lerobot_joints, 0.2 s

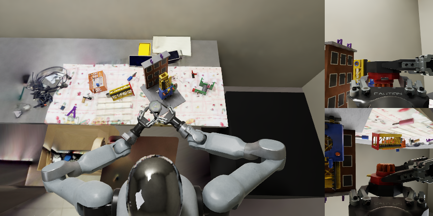R joints 1 34 -72 111 -123 -28 -18, 497 11 179, 67 75 1, -75 67 1, 72. L joints 27 -40 49 -100 -40 -39 -18, 498 13 154, 72 -65 23, -67 -74 -1, 65. Camera -1 -19 1221, 43 -1 -90, -2 -100 0
{"right_j1.pos": 0.6, "right_j2.pos": 34.2, "right_j3.pos": -72.0, "right_j4.pos": 111.0, "right_j5.pos": -123.4, "right_j6.pos": -27.7, "right_j7.pos": -18.0, "right_grip.pos": 72, "left_j1.pos": 27.2, "left_j2.pos": -40.1, "left_j3.pos": 48.9, "left_j4.pos": -99.8, "left_j5.pos": -40.0, "left_j6.pos": -39.2, "left_j7.pos": -17.8, "left_grip.pos": 64}

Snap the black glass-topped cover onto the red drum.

{"right_j1.pos": -1.0, "right_j2.pos": 34.5, "right_j3.pos": -70.7, "right_j4.pos": 110.4, "right_j5.pos": -123.8, "right_j6.pos": -27.3, "right_j7.pos": -17.6, "right_grip.pos": 31, "left_j1.pos": 27.1, "left_j2.pos": -40.1, "left_j3.pos": 48.9, "left_j4.pos": -99.9, "left_j5.pos": -40.0, "left_j6.pos": -39.1, "left_j7.pos": -17.8, "left_grip.pos": 23}
